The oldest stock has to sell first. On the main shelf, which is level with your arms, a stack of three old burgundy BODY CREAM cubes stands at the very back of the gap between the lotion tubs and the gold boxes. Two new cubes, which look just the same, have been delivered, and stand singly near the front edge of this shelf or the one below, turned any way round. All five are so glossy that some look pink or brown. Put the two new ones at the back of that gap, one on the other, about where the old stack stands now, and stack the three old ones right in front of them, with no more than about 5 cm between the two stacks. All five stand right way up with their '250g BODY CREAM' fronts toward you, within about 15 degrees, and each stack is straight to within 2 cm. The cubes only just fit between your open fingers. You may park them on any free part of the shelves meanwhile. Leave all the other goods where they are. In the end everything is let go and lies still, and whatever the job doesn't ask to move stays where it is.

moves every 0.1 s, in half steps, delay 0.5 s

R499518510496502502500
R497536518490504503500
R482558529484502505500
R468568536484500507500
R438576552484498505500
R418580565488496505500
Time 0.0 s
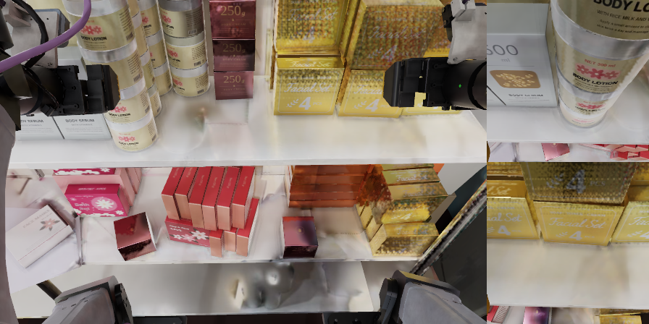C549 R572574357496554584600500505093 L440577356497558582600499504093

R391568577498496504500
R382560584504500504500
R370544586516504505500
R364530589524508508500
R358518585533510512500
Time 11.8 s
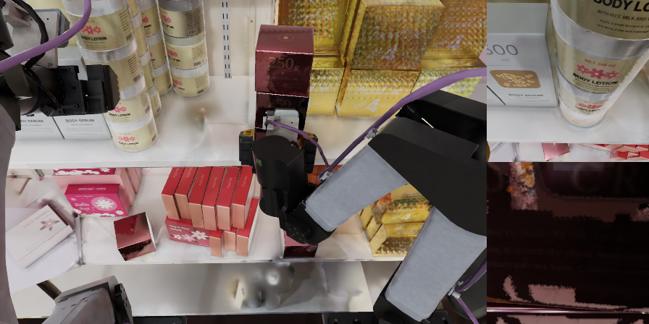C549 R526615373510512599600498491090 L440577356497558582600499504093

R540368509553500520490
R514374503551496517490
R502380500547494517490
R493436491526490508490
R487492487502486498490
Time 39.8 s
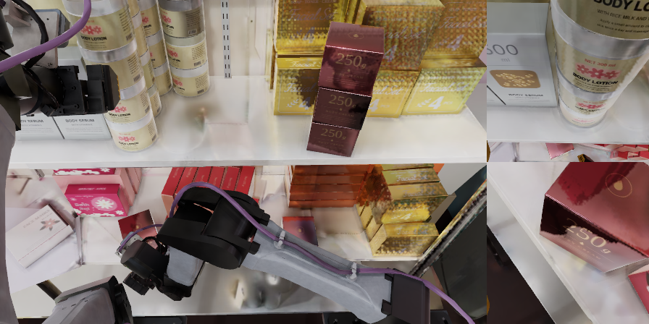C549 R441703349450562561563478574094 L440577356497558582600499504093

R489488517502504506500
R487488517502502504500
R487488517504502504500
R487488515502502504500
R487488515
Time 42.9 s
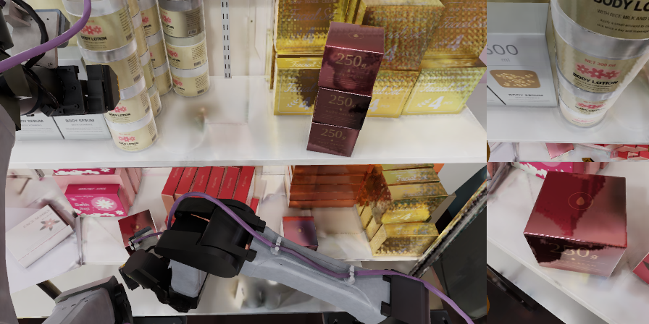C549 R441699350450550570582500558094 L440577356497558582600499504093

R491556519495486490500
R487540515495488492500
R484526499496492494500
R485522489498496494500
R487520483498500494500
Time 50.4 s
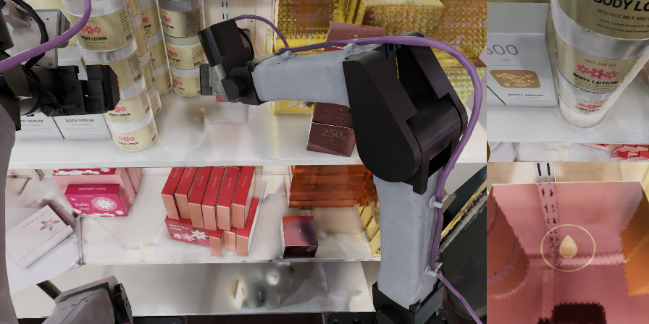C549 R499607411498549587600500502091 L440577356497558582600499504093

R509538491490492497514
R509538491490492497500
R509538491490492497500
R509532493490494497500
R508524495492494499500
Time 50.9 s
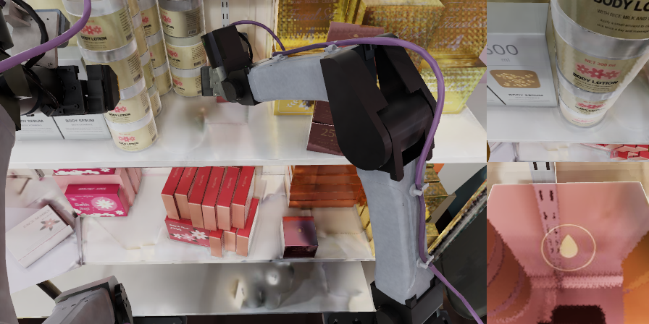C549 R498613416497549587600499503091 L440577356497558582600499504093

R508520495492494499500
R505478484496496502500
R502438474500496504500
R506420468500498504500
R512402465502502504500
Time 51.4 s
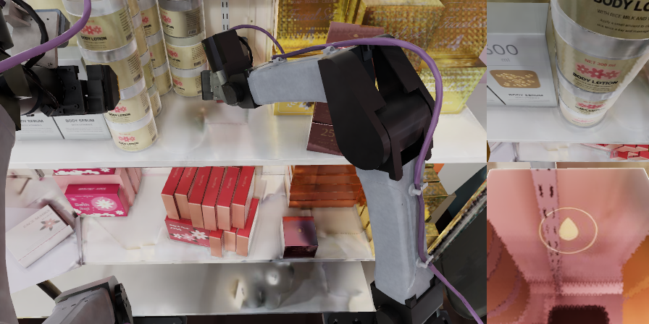C549 R499615415497550586600499504092 L440577356497558582600499504093

R512388465
R512388465
R517412451500500500500
R522438439496500496500
R520452437
R522464439
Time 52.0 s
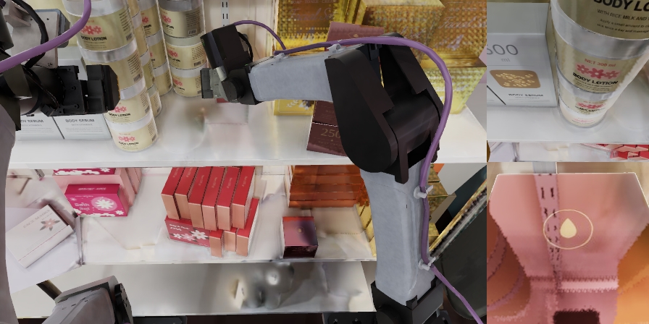C549 R499611413497551586600499504092 L440577356497558582600499504093

R523480453494500498500
R524488466494502498500
R524490474
R524488476
R522488477
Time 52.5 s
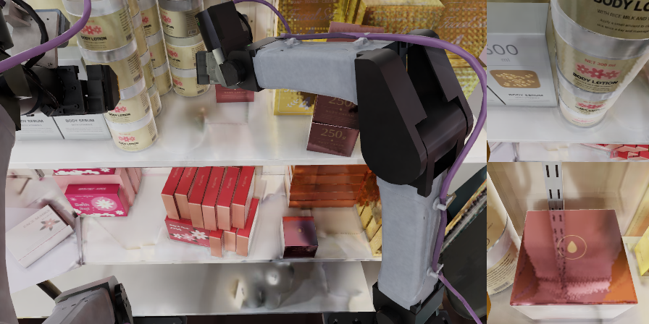C549 R498599407496549587600500504092 L440577356497558582600499504093

R522486477
R522486477
R522486477
R522486477
R522486477
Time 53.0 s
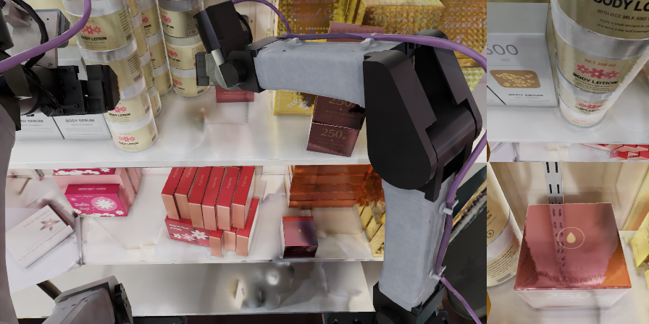C549 R498599405497550587600500503092 L440577356497558582600499504093

R517484481
R513486489
R506496494
R504506496
R504508498
R504506498
R504504498
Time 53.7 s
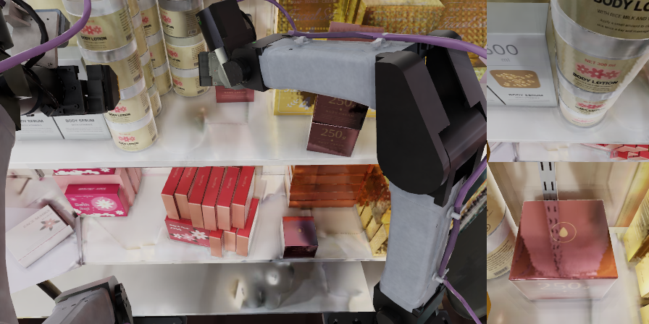C549 R500596402497550586600500503092 L440577356497558582600499504093

R504504498
R504504500
R502502500
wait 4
R493512487492488497500 L500498502
R481522477486476495500 L498498504
R473538450476462492500 L498498504
R467550428469452490500 L498498504
R463560389456438491500 L498498504
R459566361448426493500 L498496504
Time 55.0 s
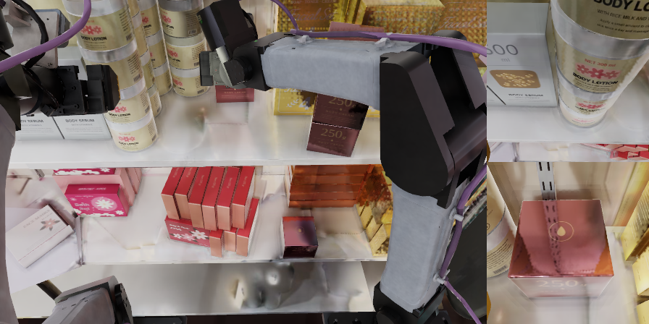C549 R501597402498551586600499503092 L440577356497558582600499504093

R467562327440418498500 L514522499492508499500
R475554306436414504500 L528546494482516497500
R499530300437420512500 L549568487474526498500
R519508301439428520500 L567590482466536498500
R546482321448442525500 L592616470456548497500
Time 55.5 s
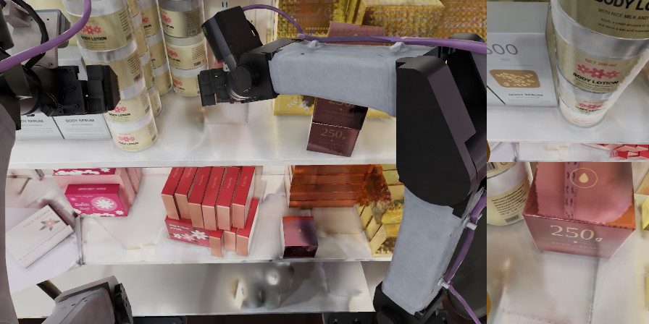C549 R499604391485564575597496522092 L440577356497558581600499504093

R565464342454456527500 L605630459450556499500
R590452380470474524500 L614644445444560498500
R605446405484486523500 L615652433440562500500
R622444438501504514500 L603656423437558508500
R631444461513516509500 L590656416435556514500
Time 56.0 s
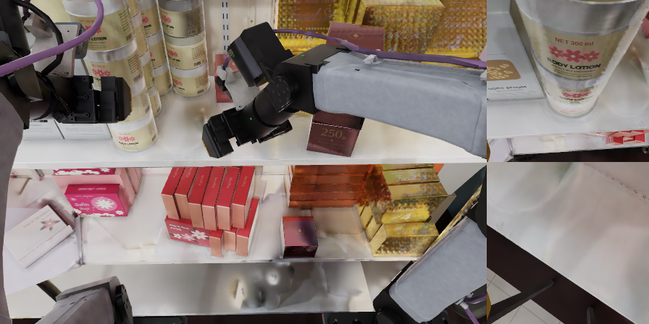C549 R501608359458582539580513558092 L446584356505565576600499494093

R643438487526534498500 L582652419443552520500
R654432508535548488500 L571650425448550525500
R657428520537558482500 L565654426454544531500
R660422531541564479500 L558654436462540536500
R653426524536564478500 L557660454477528541500
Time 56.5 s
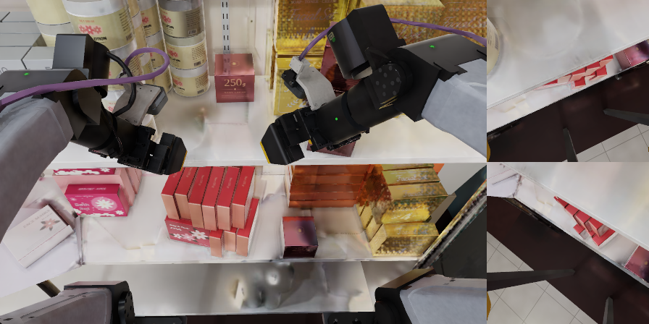C549 R528593344449576540580524555092 L470612347529587540588491454093

R647430516534562478500 L556664474491516546500
R622432510529552482500 L571654515515494539500
R602434507527544484500 L587644552536476530500
R568440508523528487500 L596634568555460516500
R547446511521518489500 L605628577566452506500
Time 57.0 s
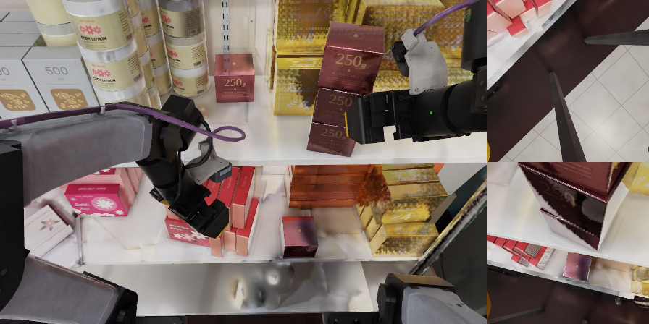C549 R558583345478569569597509521092 L485639334522597503572486432093

R529450512519510491500 L615616582577446489500
R521452509519506491500 L623606584582442477500
R503474508510500497500 L619588580585442464500
R491498509502494502500 L617572578587442454500
R491500511502494502500 L606550565586446446500
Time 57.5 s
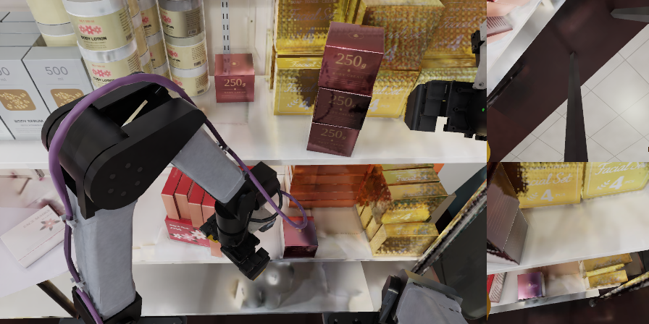C549 R580578343511563577599501485092 L503674334498599511572509431093

R493500512502494502500 L597536555582450439500
R495498510 L580522535572458441500
R495500512 L565514520562464444500
R495500512 L539504515547472459500
R495500512 L519500511532478474500
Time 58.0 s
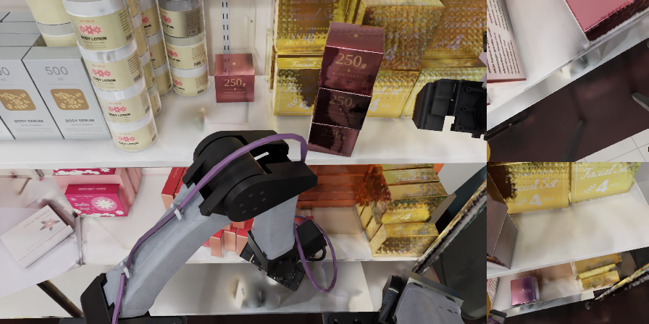C549 R581577342514562578598500482092 L524696343504587549588521456093

R495500512 L499496508521484487500
R497500512 L490496501516488495500
R497498510 L480498499510492503500
R497498508 L472502502503494510500
R497498508 L470504502503494510500
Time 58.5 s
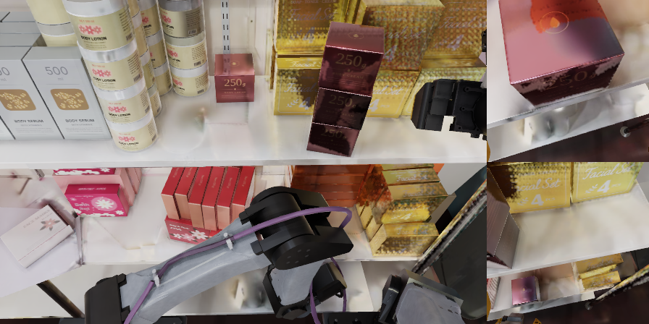C549 R581577342514562578599500483092 L540704346517562576597503476093

R497498508 L470504502503494510500
R497498510 L472504498503496510500
R497498510 L472504498503496510500
R497498508 L472504498503496510500
R497498508 L472504498503496510500
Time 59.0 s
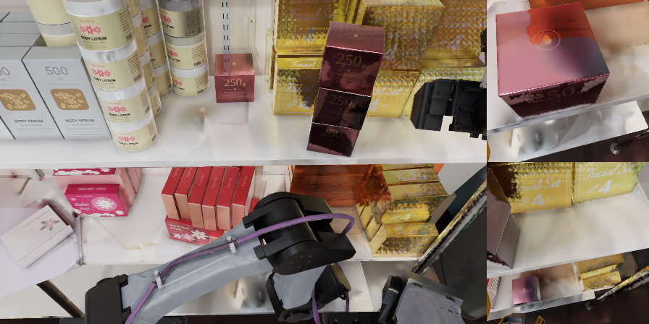C549 R581577342513562578599500483092 L543703347519557580598498479093

R497498508 L472504498503496510500
R497498508 L476504500503496510500
R497498508 L482502501503496508500
R499498508 L486502501502498506500
R499496508 L488502501502498506500
R499496508 L488502501502498506500
R499494508 L490502499
R499494508 L490502499
R499494508 L490502499
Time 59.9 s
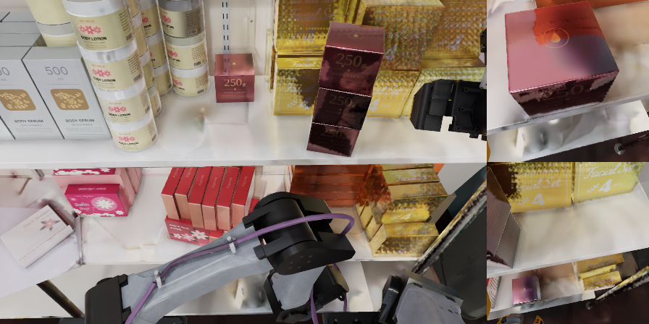C549 R581577342513562577599500483092 L541703347517557580598500479093

R499494508 L490502499
R499494508 L490502501
R499496508 L490502501
R500496506 L490502501
R498496504 L490502499
R498498502 L490502499
R498498502 L490504499
L490504499
L490504499
L492504499
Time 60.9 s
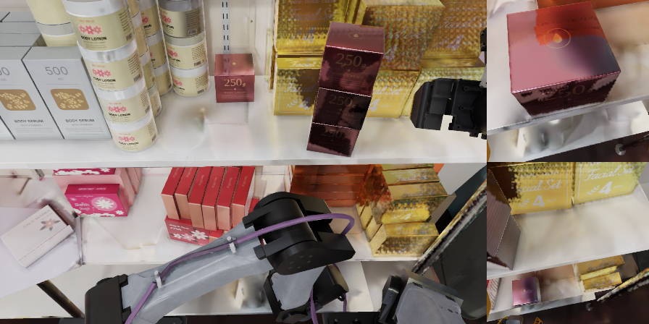C549 R581577343513561578599500484092 L540703347517557581598500480093

L492504499
L492504499
L489512507508498505500
L487520517516496503500
L488544529526496502500
L495560538532498496500
L503554548533498492500
L506538557531498490500
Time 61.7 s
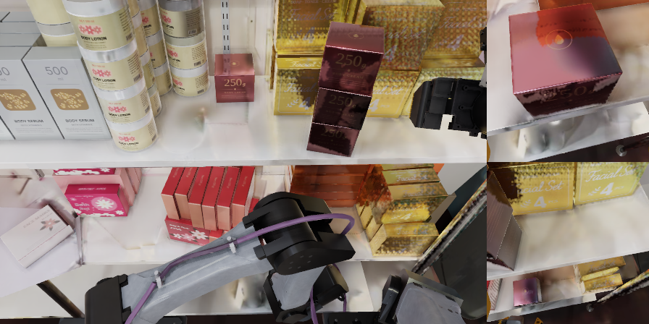C549 R580577343512561578599500484092 L540703347516556581598501480093

L518512557521502487500
L529498552511506485500
L532494530505506490500
L538502509500508494500
L544506499500504494500
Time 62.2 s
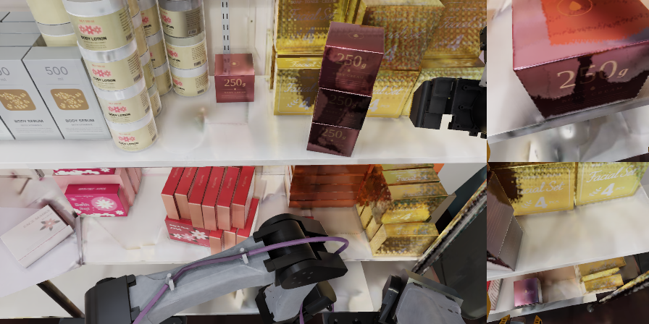C549 R580577343512561578599500484092 L536715351513547588598508481093

L544506499500500496500
L546500503500492496500
L544494503500484496500
L534490508500474496500
L535482514503470492500
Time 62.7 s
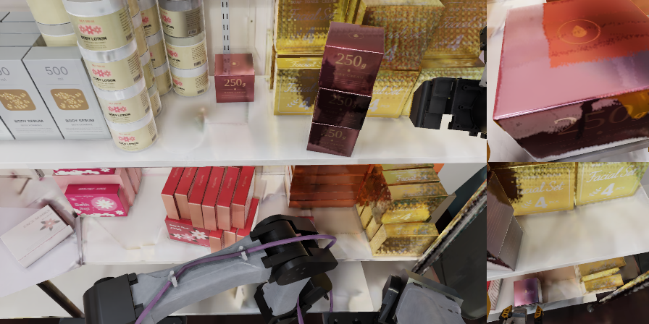C549 R580577343512561578599500484092 L539715359513539591598506483093

L513496521500466494500
L490512525500464498500
L492516528498478498500
L500520528494490498500
L492522526494498500500
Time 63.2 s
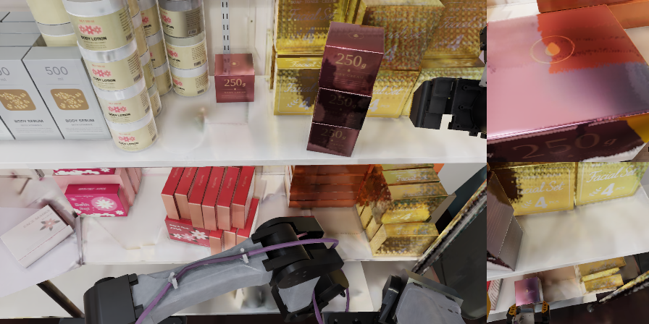C549 R580577343512561578599500484092 L545715361505538592599507492093

L490522525
L493524518
L495522510
L499518508496502496500
L501516508498500494500
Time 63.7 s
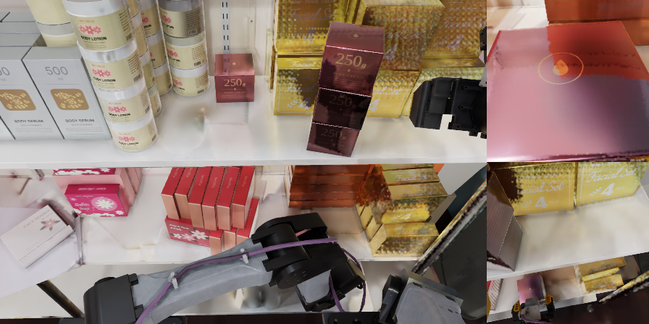C549 R580577343512561578599500484092 L547713366493537593600504506093

L501516508498500494500
L501516508496502494500
L501516508
L501514508496502494500
L501514508
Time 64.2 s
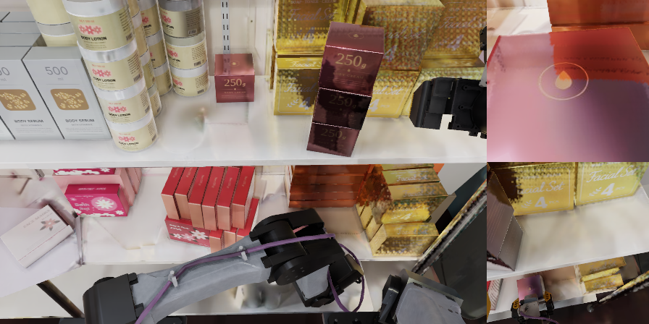C549 R580577343512561578599500484092 L547714367492537592600505506093

L502514506
L502514506
L502514506
L502514506
L502514506
L502514506
L502512502
L502508500
L502504500
L502504500
L502504500
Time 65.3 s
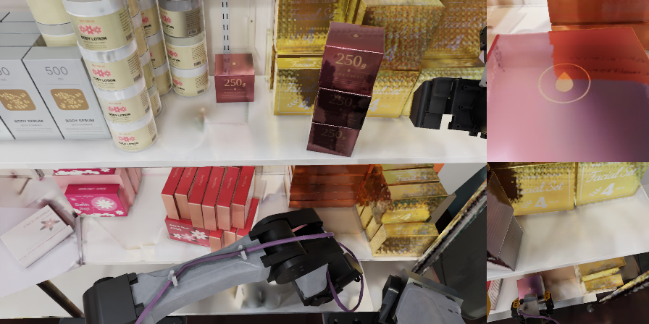C549 R580577343512561578599500484092 L547715368493538592600503506093

L502504500
L502504500
L502504500
hold
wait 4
L500498500500500500476
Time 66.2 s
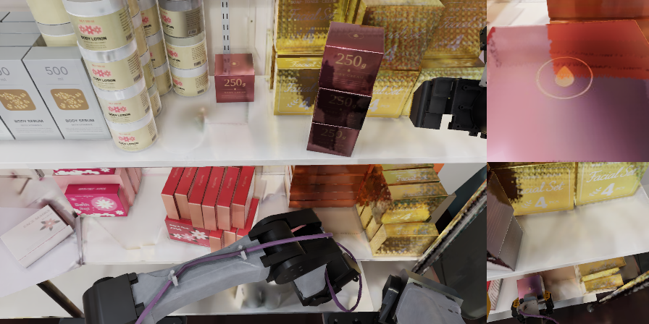C549 R580577343512561578599500484092 L547716368494539592600502506093

L500500500500500500476
L498500500500500500479
L498500500500500500479
L498500500500500500479
hold
L503460488504496500490
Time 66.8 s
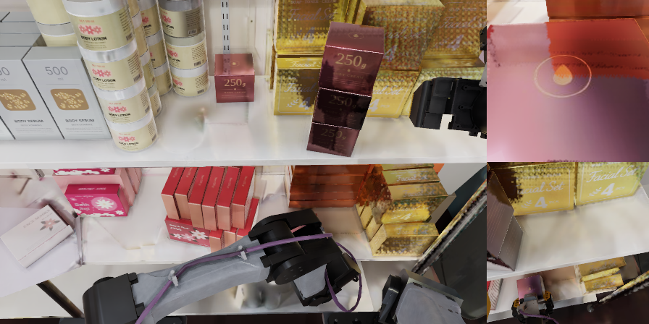C549 R580577343512561578599500484092 L547716368494539592600502506091

L508420476508494499490
L510386465495500508490
L520354463483508513490
L525312462467516520490
L523284461455522521490
L513270431449530519490
L497280402447536519490
L474298380449540517490
L463312367453544515490
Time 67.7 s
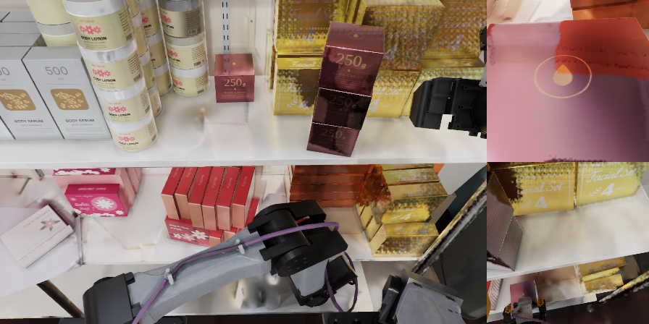C549 R580577343512561578599500484092 L540710362491548587599515503091

L454314375463544510490
L449306386474542502490
L443294416492538493490
L436286440507532488490
L416284496529512484490
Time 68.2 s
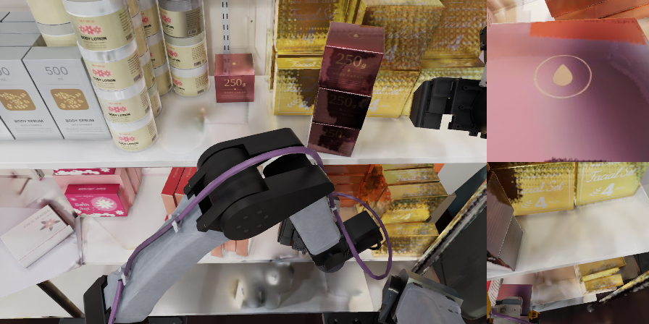C549 R580577343512561578599500484092 L541671349502573568596518478091

L399284543547494483490
L384296587559470480490
L372302620570452477490
L364326639570438477490
L364338645570434475490
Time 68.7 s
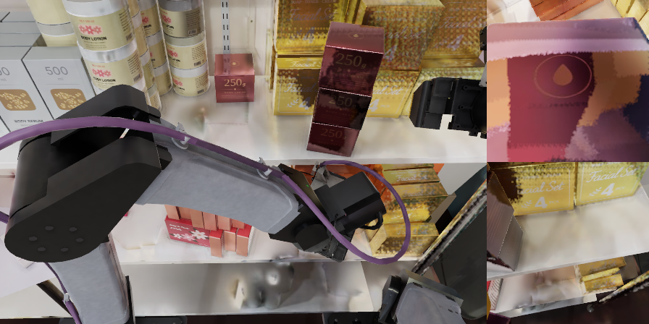C549 R580577343512561578599500484092 L534633333521580556589508455091

L394352643564442470490
L421354639562452466490
L461364642554474466490
L490374652548492469490
L506388679540500475490
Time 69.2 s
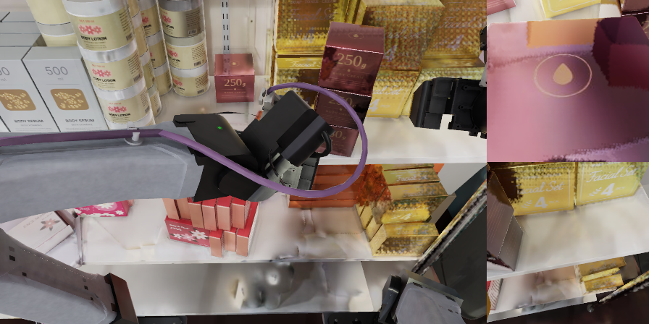C549 R580577343512561578599500484092 L514603350516559579596508475091

L517386696538508476490
L521382694538508478490
L518382680537508480490
L519394632539506481490
L520408594539506481490
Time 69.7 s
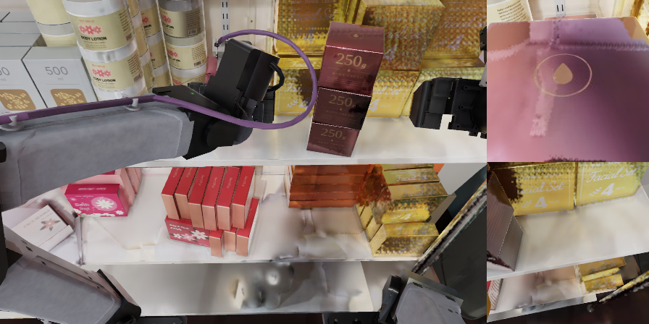C549 R580577343512561578599500484092 L498595379496543590600505502091

L517456541527506488490
L515496515516506493490
L512514501506506496490
L507538492496506502490
L507538490492504501514
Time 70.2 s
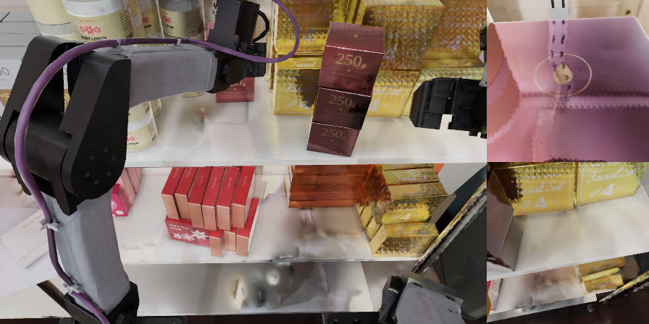C549 R580577343512561578599500484092 L497596413495542591600503504091

L507538490492504503500
L505538490492504503500
L505528490494504502500
L507510490
L507502490
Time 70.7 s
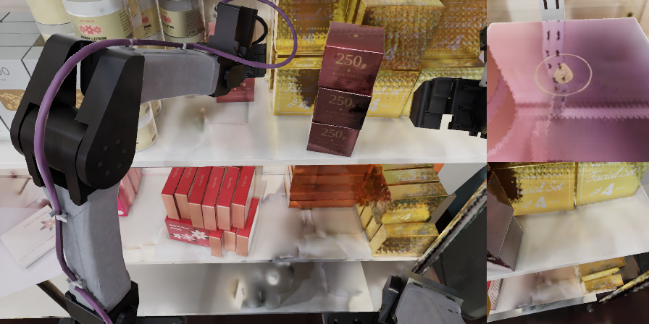C549 R580577343512561578599500484092 L497598416497539592600502503091

L502482468500500498500
L500460446500496498500
L499452428
L494438415
L494430411506496496500
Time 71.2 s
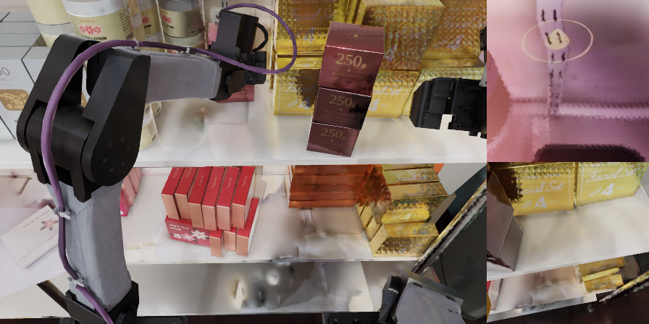C549 R580577343512561578599500484092 L497602416496542591600503503092

L494432411506496496500
L495444420504496496500
L497452426504496496500
L498466440
L497478448
L501478480504500496500
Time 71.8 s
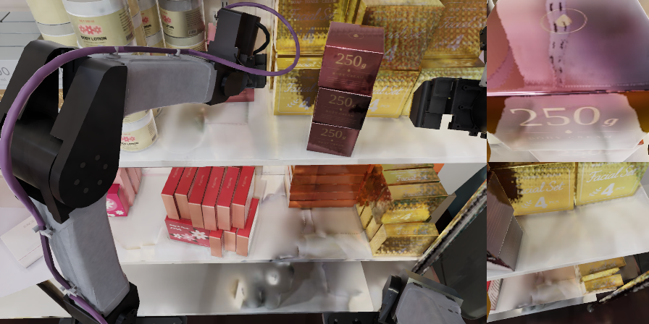C549 R580577343512561578599500484092 L497597405496543590600504503092

L505474508508504497500
L505472512508504495500
L511470509508506495500
L512468507509504493500
L512462505511504493500
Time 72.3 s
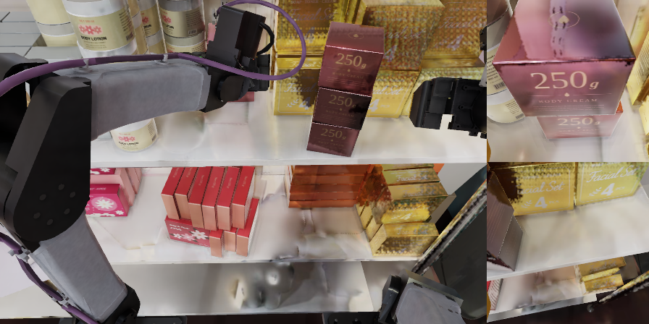C549 R580577343512561578599500484092 L497594398496543590600504503092

L512462505511504493500
L510462505511504493500
L510462505511504493500
L510462505511504493500
L510462505511504493500
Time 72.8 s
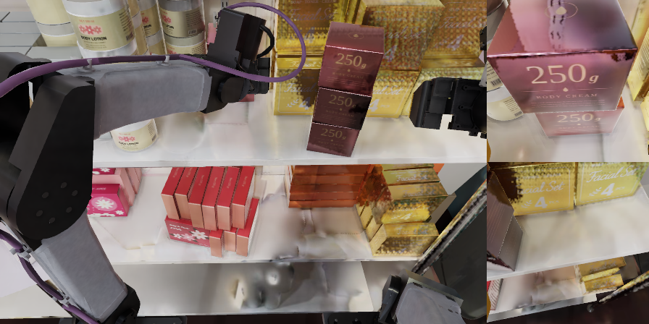C549 R580577343512561578599500484092 L498595398496544590600505502092

L510462505511504493500
L510464505511502493500
L506470502508502495500
L502478500506500496500
L502484498
L500486498
L500486498
L502486498
L500486496
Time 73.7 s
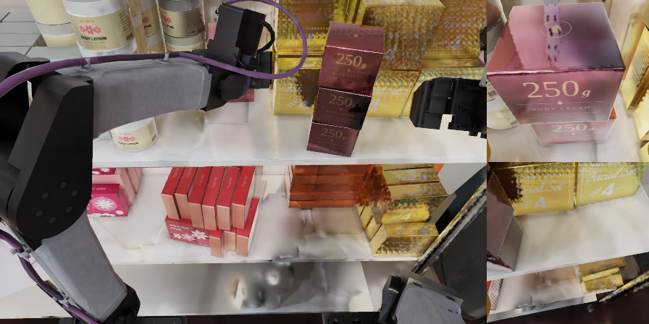C549 R580577343512561578599500484092 L499592399498541591600503501092

L500486498
L500488496
L500486496
L500486498
L500488496
R498516498498504500500 L494512476492506501500
R496532496496508500500 L487538455480512505500
R484552501494510498500 L485564425464522506500
R476562504494514496500 L479586396449530507500
R467560510500516494500 L473590356438542500500
R471558512505520492500 L472592324430548493500
R473556516513524491500 L459566301431548483500
R473550520519524489500 L454538292434546474500
R466550528525524486500 L430510315452530473500
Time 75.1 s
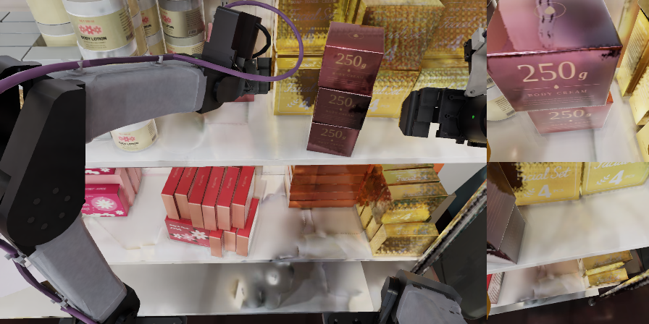C549 R577583344510564576599501486092 L498596396504547588600502495092

R461548538529524486500 L413496336463518478500
R451542543539526487500 L388486368485500491500
R445536546549526487500 L375480393498488502500
R439520540563530492500 L372468409511478515500
R441504536576534499500 L375456422518472525500
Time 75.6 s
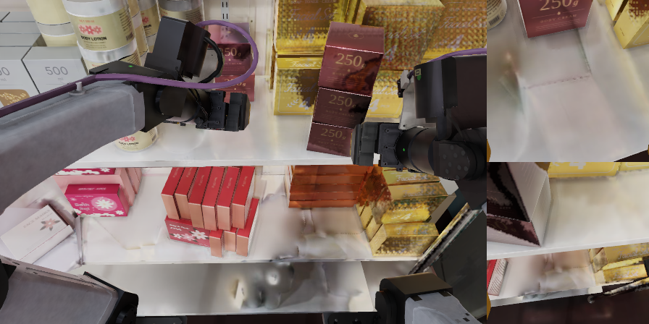C549 R563598345511565576599495490092 L489600370528568568596487473092

R462478528582542507500 L396464429516474527500
R485464519583550512500 L412468438512474527500
R507456513571548513500 L447484450507482520500
R520460507557544510500 L474494462501490512500
R525476512536530506500 L490504467497494508500
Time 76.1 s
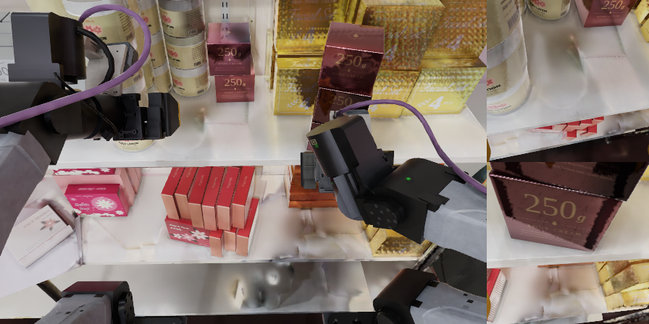C549 R546612351516549586598486490092 L461587352520561576598486486092

R523494518518518501500 L492512471494492506500
R527508510504510494500 L499510488496498500500
R532518502497510488500 L508510505496504496500
R518498497502508494500 L508510507496506496500
R502478496508510503500 L506510504496504498500
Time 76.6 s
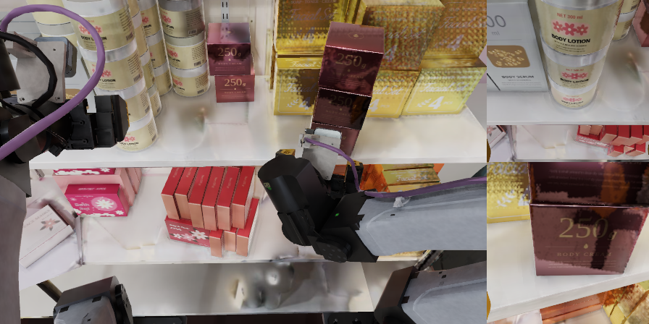C549 R539613355532517593595494469092 L445579344497552585600501503092

R502478496508510503500 L508504501
R506480496506510500500 L508500499
R506486496504508498500 L506500498
R506490496502508498500 L506500496
R506490496502508498500 L506500496
